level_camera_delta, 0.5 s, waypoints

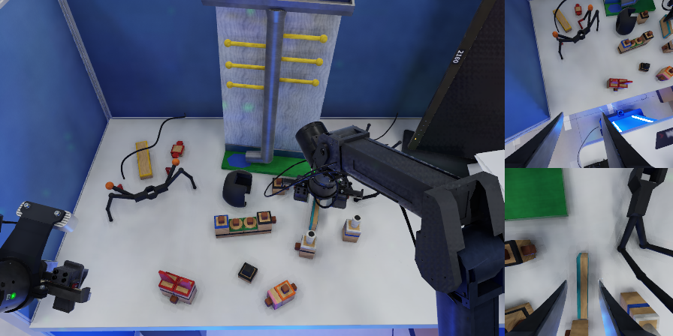R 160 661 462, 6 97 24, 97 -1 -22, 42. L -268 488 215, 15 82 55, 97 0 -26, 50. Camera 703, 1 76 65, 100 -1 0

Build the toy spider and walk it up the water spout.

R500522508501499500499 L500500500500500500501
